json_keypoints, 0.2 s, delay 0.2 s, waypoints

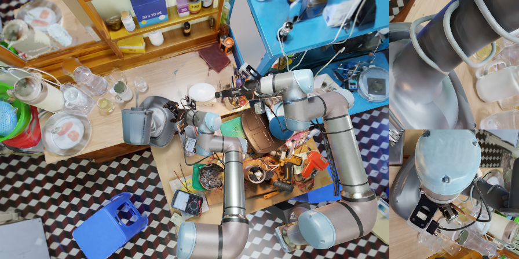R 736 46 428, 31 74 -60, -12 65 75, 34. L 799 280 162, 50 61 -62, 73 10 68, 87. Camera 516 227 1229, 14 -5 -99, -31 -95 0
{"right": {"points": [698.5, -42.5, 499.7, 739.0, 28.6, 407.8, 732.3, 64.2, 448.5]}, "left": {"points": [739.6, 206.9, 236.7, 838.1, 285.2, 198.5, 760.1, 274.0, 125.5]}}

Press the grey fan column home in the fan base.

{"right": {"points": [698.6, -42.5, 499.1, 739.6, 28.1, 407.0, 732.8, 64.0, 447.7]}, "left": {"points": [745.1, 214.6, 230.1, 828.8, 290.5, 177.8, 780.4, 283.8, 132.9]}}
